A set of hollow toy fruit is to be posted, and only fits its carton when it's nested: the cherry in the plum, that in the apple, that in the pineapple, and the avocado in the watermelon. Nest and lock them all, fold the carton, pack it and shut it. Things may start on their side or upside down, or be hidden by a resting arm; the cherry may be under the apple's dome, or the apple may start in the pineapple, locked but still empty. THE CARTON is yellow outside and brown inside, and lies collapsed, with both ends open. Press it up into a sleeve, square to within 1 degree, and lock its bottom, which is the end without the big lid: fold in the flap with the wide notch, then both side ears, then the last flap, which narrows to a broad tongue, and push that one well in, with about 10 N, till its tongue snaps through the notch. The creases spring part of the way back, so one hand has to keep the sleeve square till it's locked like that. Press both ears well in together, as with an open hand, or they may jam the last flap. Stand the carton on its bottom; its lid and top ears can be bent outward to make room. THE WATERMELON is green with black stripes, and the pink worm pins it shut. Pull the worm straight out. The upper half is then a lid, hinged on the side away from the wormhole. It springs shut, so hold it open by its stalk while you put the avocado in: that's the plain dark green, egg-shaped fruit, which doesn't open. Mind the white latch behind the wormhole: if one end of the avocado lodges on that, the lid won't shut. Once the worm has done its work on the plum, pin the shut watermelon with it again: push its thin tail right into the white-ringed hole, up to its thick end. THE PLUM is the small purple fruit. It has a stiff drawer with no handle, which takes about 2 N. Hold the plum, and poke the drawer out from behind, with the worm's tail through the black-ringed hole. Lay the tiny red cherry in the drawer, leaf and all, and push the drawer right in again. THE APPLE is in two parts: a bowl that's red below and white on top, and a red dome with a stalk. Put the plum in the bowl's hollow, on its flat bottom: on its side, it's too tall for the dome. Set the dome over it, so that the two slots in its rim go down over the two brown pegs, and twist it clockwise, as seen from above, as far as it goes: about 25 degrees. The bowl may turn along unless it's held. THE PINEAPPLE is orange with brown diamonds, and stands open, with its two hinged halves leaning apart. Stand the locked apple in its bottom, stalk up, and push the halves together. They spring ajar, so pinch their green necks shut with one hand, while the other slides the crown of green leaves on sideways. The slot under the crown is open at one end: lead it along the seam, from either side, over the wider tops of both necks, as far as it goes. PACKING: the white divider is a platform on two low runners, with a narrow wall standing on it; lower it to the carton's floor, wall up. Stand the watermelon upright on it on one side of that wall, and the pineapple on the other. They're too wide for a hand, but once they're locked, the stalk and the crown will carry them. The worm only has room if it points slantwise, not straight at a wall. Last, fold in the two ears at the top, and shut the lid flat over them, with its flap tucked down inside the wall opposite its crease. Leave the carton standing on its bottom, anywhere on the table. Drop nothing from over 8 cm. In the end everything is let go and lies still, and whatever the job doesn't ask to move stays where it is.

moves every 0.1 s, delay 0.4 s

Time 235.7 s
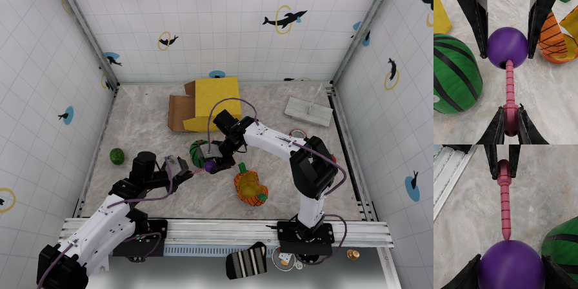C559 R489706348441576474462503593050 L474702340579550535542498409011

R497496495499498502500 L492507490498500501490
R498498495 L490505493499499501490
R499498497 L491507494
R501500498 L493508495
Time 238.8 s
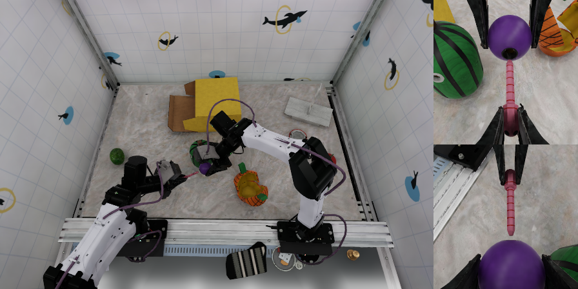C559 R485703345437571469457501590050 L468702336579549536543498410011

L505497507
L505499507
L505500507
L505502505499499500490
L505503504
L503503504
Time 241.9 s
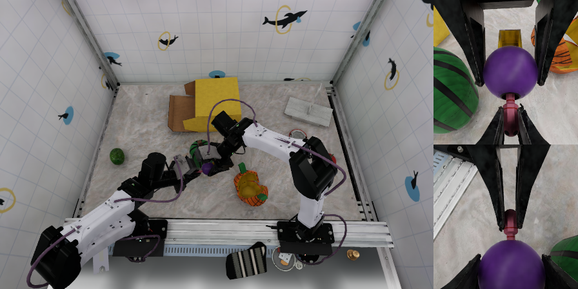C559 R487704345439573470459504591050 L481703342579549537542499409011

R495496499500499503500 L478507475494506503490
R498497502 L474508472493507504490
R504501505 L474512471493507504490
R507504505501502496500 L477513471493508504490
R507504505501502496500 L482512473494507503490
R506504504501502496500 L487509479494506502490
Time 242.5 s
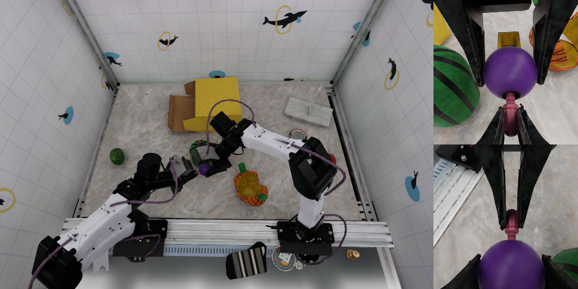C559 R484703343436570468457502590050 L477702340580547536542499409011

R505504503501501496500 L489507483494504502490
R504503504502501497500 L491505486495502501490
R503502503 L492501489496501500490
R502502503 L493497491498501499490
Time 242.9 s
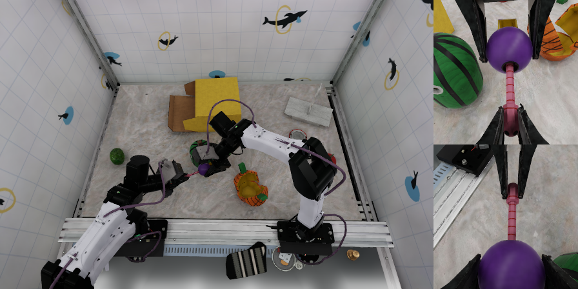C559 R484702343435569467456502590050 L470701337580547536541501409011

R502502503 L494495493499501499490
R502502503 L495493493500502498490
R501502502 L499492492500503498490
R501502501 L501492491500504498490
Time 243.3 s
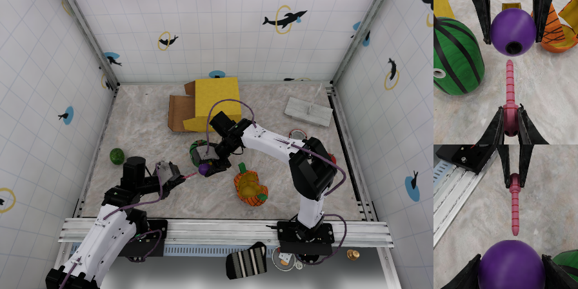C559 R484702344436570468457502590050 L467703336578550537543500410011

L503492490500505498490
L504492490500505498490
L504492491500505497490
L504492491500505497490
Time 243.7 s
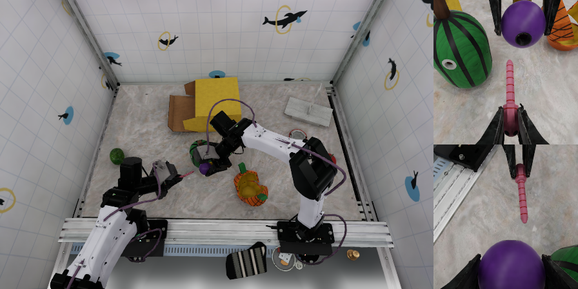C559 R485703344437571469457501590050 L464704337576550540547500412011

L503492492500504498490
L502493495500503499490
L501494498
L500498500
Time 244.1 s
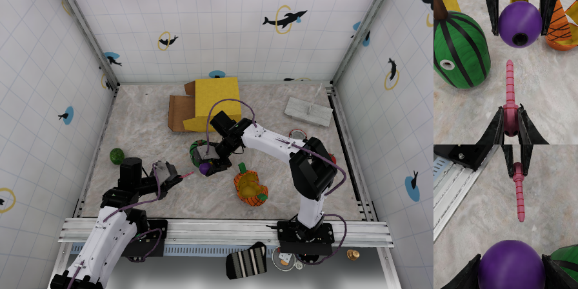C559 R485703344437571469457501590050 L464704336577550539545499411011

hold
hold
hold
hold
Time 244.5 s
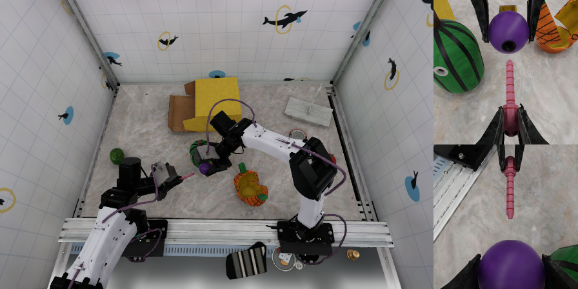C559 R485703344437571469457501590050 L465702335579549537542499409011

hold
hold
hold
hold
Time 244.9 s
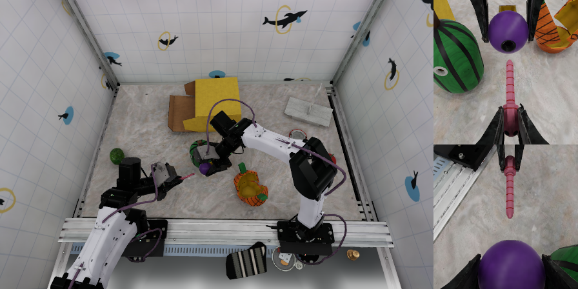C559 R485703344437571469457501590050 L465702335579549536542499409011

R512498508499503500500 L494509510501498499490
R524496517499505499500 L489519520502497499490
R534493523499506499500 L486528527502497499490
R538491521499506499500 L487534527504499498490
R537490518499504500500 L488533526506500498490
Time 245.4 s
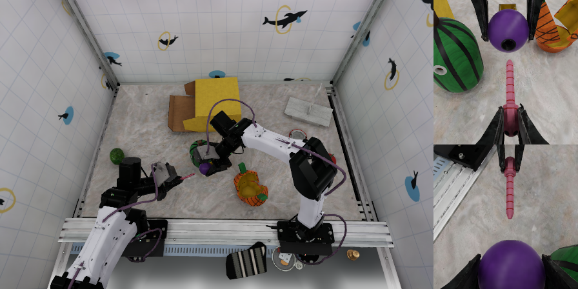C559 R485703345437571470457501590050 L465702335579549536542498409011

R535489516499504500500 L488529527509500498490
R536490515499504500500 L489521530513501499490
R536488516499504501500 L489516531517501499490
R535487516499504502500 L489512532519501500490
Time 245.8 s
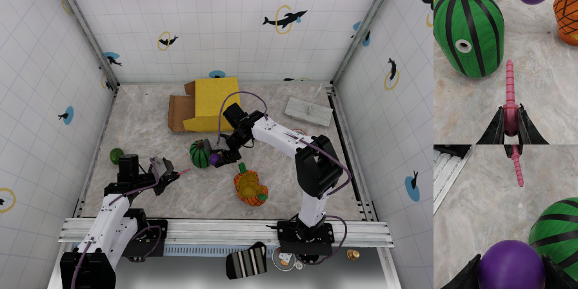C559 R496702354435572476466501594050 L459711343577551539549493413011

R535490514500504502500 L493511523516501500490
R536493511500504502500 L496512513511501500490
R536496508499503502500 L498513506507501499490
R537503502499503502500 L499514500504501499490
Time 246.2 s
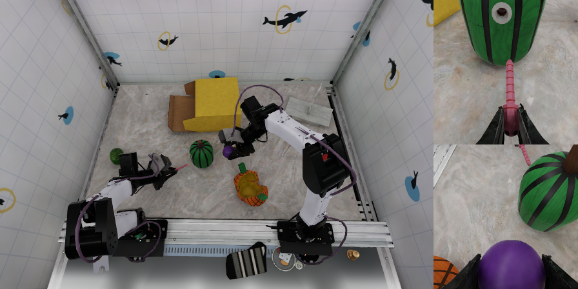C559 R509701362435574481474502596050 L455721353576549543552494415011

R537509497498503502500 L501514496503501499490
R536514493497503502500 L503512493503501499490
R535517491497503502500 L504513489500501499490
R534519490498503502500 L504514487498501498490
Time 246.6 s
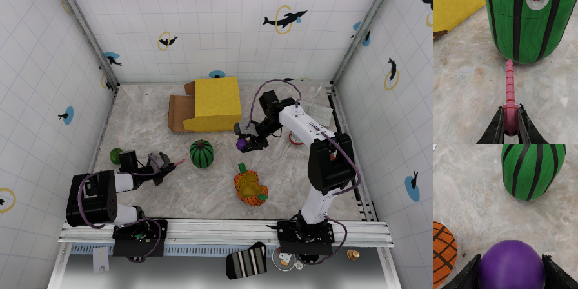C559 R522700369434574488481500598050 L452725359576546547552501415011

R532521488498503502500 L504515485496501498490
R531521490500503502500 L504512486496501498490
R531522493501503502500 L504507487497501498490
R532522495502503502500 L504504489
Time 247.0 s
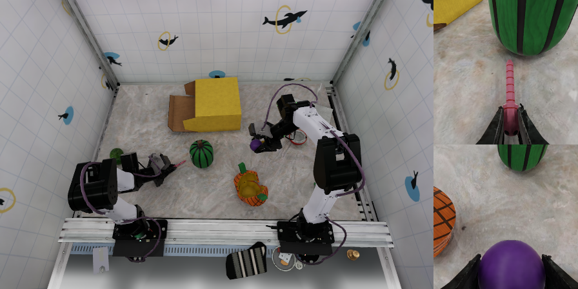C559 R535706370434575491488501599050 L452729359576545547552502415011

R533523496503502502500 L504504489
R531525496503502501500 L504504488
R527526495 L504504488
R521527496501500501500 L503503490
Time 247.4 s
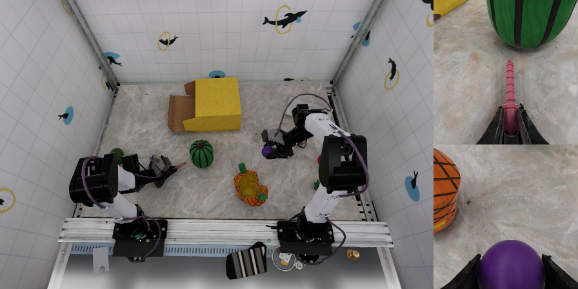C559 R547713367433574494495503600050 L452731359576546546552500415011

R516527496499500500500 L502502494
R512526495498501500500 L501501497
R507521495 L501501498
R503521494496500500500
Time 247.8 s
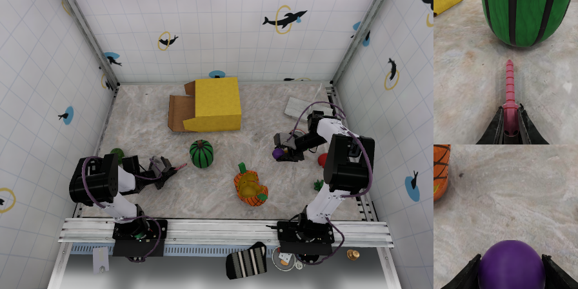C559 R558718367433574502500498600050 L453732357576546545552499414011

R500521493496499501500
R499522492495499501500
R498519492495499501500
R498517491494500501500
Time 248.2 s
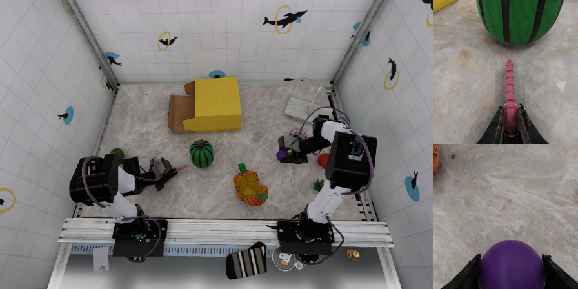C559 R563722368433574505501495600050 L453732356577545545551498414011

R498517490493500501500
R498519488492500501500
R498518488492500501500
R498515489493500501500
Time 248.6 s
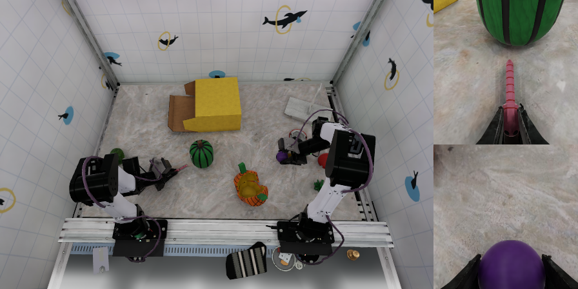C559 R563725368433574504501495600050 L453732356577545545551498414011

R498512490494500501500
R498511491494500501500
R498511490494500501500
R498511490494500501500
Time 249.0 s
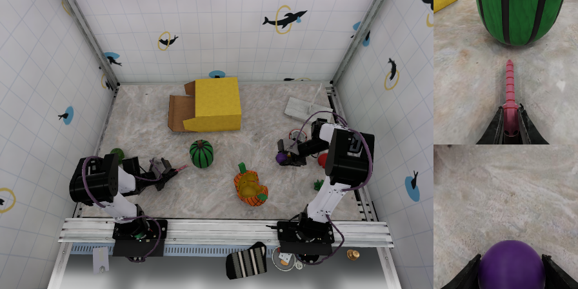C559 R563727367433574504501496600050 L453732356577545545551498414011

R498509491494500501500
R499505495497500500500
R500502498
hold
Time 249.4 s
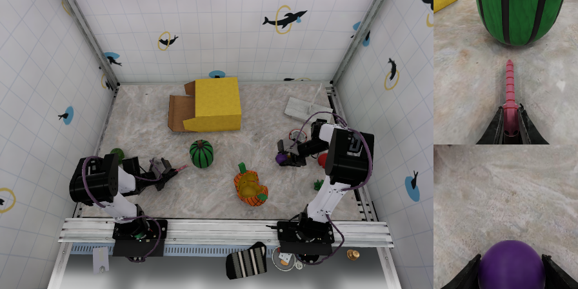C559 R563728366432574503501497600050 L453732356577545545551498414011

hold
hold
L500500500500500501514
L500500500500500501506
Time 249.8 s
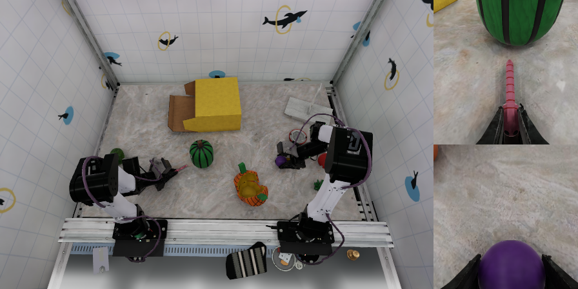C559 R562730365432573500501500600050 L453732356577545545551498414011

hold
hold
hold
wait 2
L499500500500500500515
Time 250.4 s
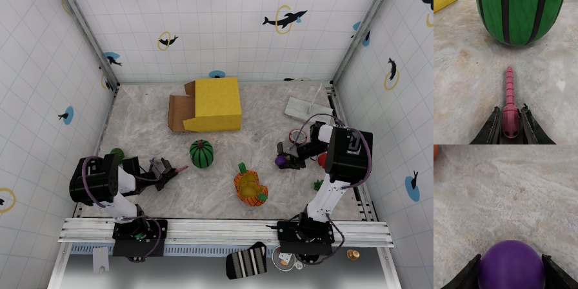C559 R562730365432574500501500600050 L453732356577545545551498414017

L499500500500500500515
L499500500500500500509
hold
hold
hold
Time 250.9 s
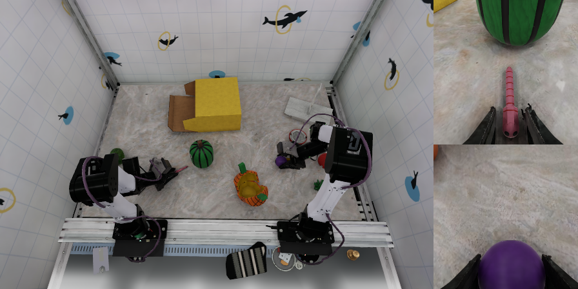C559 R562730365432574500501500600050 L453732356577546545551498414027

R499500499499500500522
R499500500499500500522
R500500500500500500513
L500499502
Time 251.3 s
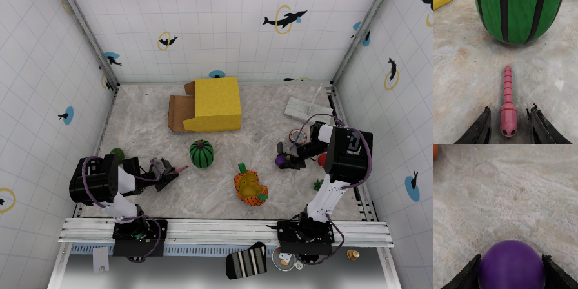C559 R562730365432574500501500600050 L453732355577546544551497414031

hold
hold
R498498493497498501500 L495487499
R497497486494497501500 L490476496
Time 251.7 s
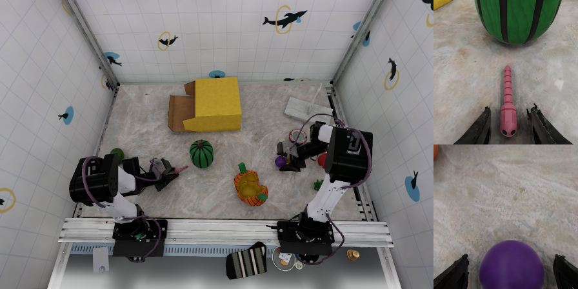C559 R562730365432574500501500600071 L453732355577546544551497414031

R505487487494498502500 L483468498499498501500
R513478490496498501500 L481470496493497501500
R519469504500502501500 L478481494483493502508
R521463517503506500500 L475488494477489503508
R504459511505508501500 L472494496475487505510
R488456501506508502500 L470498498475486506506
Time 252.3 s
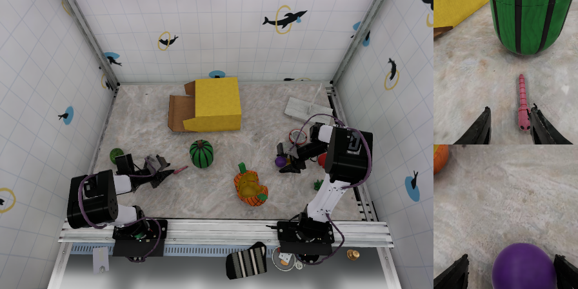C559 R562729362431573496500505600071 L448724358574546550554505416031

R480459495505507503500 L475501497479488506500
R470463493504509505495 L476501498481488506506
R464467495502512507495 L476501499481488506506
R460467498503515508500 L472498503481486506500
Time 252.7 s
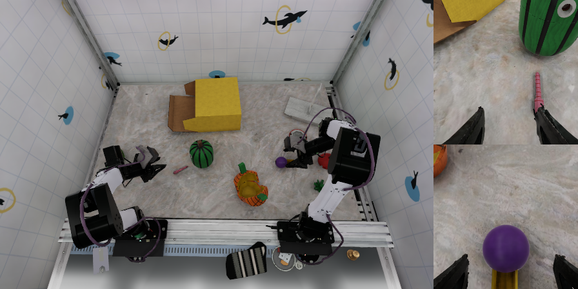C559 R568721366432573502506503600071 L440716360567555551562497422043

R472472506504512506500 L479500502485489504500
R473472510505514507500 L479503501484488504506
R470472511505515507500 L477504500483487504506
R462467507507516508500 L472501505482486506500
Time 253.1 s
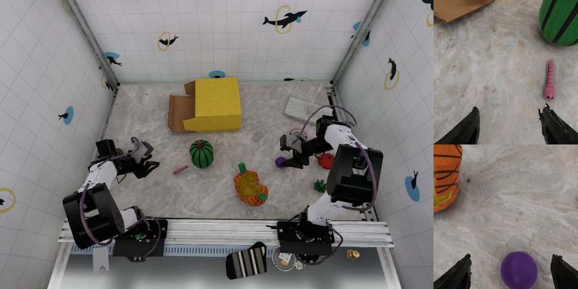C559 R559712361431572508513501599066 L433714361558565549570492429049

R472469511508512507500 L477501504486488505500
R474470513508514507495 L477502503485488504505
R471473514507516506495 L475503501484487504505
R464470510507517506500 L470501504483485506500
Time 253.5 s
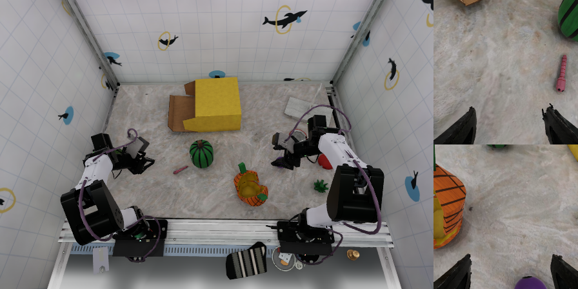C559 R550706359431570516524502597066 L428713363550573546576488437055

R474471514509514505500 L477502503486488505500
R475472518509517506500 L477503501485488505506
R471475518509519506500 L475505501484486505506
R463473514510519506500 L472503503483485506500
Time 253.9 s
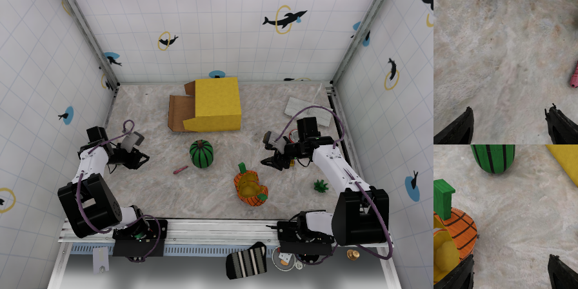C559 R539700357430567523533502594062 L421711366542580543582486445059

R460468516513522508495 L469503504483484507506
R461467521514526510495 L467504504482483508506
R465469522514526511495 L469505502482484507500
R464469523514527512494 L468506501481483508506
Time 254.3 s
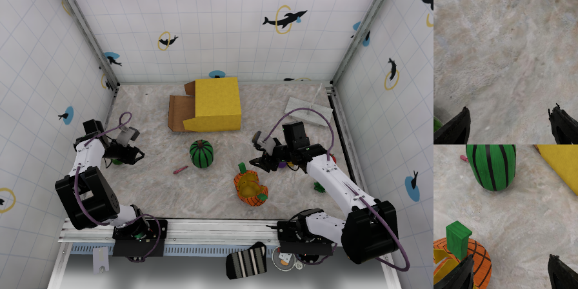C559 R529698356432566530542503591062 L415710368534586538588486454064

R462470524514528513495 L468506500481483508506
R461472523514527513500 L468506500482483508500
R461471523514527514500 L468506499482484508506
R463464524515527516500 L470506498482484508506
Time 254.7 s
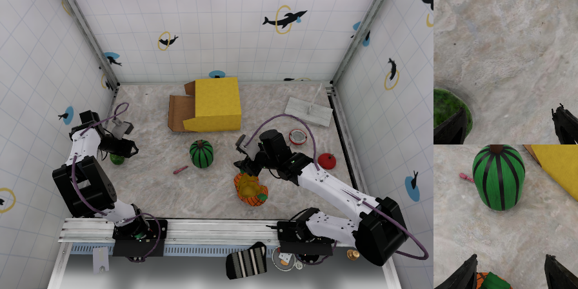C559 R516696353436565541554500584055 L408710372524592531593487466071

R464458524515525517500 L472507497483485507500
R467453524515522519500 L476507496485487506500
R471453523514519519495 L478507495486488506506
R475457520513517517495 L479506495487489506506
